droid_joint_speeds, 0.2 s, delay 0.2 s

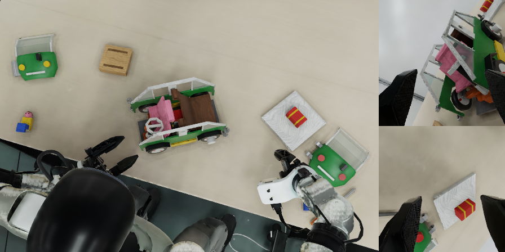R joints -75 -96 88 18 -11 -50 20, 291 -265 94, 43 34 -84, 58 61 54, 59. L joints 3 80 -58 -45 27 9 48, 188 75 122, 79 -61 8, -24 -43 -87, 68. Camera 55 -128 928, 28 11 -95, 36 -93 0

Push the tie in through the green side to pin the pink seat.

[0.17, -0.29, 0.11, -0.44, -0.52, 0.48, -0.20, 0.27, 0.00, 0.00, 0.00, 0.00, 0.00, 0.00, 0.00, 0.17]
